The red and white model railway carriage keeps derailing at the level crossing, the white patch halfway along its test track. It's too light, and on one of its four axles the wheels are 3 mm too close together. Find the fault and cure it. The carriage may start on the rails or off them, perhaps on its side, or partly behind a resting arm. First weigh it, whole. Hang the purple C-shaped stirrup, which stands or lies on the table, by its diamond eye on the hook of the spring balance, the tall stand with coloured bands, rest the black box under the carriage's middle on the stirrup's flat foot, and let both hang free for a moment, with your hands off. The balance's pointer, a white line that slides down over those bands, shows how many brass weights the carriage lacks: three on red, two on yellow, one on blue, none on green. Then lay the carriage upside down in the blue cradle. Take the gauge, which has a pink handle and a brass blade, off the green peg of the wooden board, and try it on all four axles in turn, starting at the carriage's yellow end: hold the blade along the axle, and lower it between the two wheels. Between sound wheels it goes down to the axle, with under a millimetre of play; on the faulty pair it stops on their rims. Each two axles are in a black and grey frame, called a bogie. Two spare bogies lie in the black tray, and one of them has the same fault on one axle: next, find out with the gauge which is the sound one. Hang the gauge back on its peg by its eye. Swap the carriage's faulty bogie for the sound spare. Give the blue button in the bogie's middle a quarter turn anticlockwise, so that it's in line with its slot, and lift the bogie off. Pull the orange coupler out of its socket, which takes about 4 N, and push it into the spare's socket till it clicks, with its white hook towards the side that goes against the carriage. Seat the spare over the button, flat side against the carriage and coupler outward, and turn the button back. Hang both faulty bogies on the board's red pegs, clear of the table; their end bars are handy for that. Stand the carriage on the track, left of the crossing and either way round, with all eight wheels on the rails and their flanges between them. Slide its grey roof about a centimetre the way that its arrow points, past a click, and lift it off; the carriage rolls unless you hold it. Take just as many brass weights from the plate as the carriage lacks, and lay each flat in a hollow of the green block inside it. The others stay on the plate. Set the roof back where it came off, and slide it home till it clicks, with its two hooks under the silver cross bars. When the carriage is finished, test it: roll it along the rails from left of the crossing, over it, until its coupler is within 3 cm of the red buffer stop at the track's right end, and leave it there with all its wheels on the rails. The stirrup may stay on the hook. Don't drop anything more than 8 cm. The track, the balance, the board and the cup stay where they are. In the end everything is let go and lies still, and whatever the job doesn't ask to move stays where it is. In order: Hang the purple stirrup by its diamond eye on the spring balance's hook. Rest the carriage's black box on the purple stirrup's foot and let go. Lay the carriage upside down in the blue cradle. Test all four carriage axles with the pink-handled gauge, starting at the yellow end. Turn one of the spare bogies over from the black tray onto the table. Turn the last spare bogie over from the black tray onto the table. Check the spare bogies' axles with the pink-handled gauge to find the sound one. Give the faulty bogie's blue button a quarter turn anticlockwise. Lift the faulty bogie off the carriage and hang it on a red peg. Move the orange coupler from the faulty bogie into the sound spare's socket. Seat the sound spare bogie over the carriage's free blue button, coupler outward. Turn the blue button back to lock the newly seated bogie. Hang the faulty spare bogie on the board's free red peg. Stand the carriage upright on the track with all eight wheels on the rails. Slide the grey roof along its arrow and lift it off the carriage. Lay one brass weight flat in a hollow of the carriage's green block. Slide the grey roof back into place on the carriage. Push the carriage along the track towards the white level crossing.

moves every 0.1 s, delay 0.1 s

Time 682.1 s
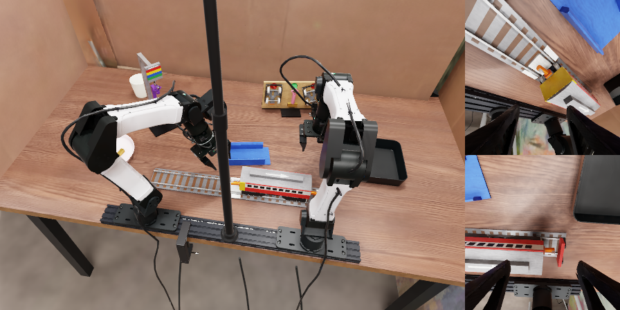C549 R564687420500600500600500491070 L493693410543590493576468557049

done
